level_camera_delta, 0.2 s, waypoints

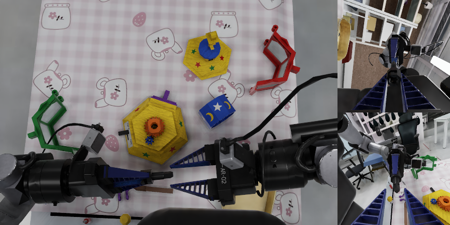R 12 742 37, -98 20 -8, -2 30 95, 37. L -44 754 35, 98 -19 8, -21 -93 29, 26. Camera 968, 0 98 21, 100 0 0

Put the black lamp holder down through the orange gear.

R500500500500500500501 L478499508499500510474
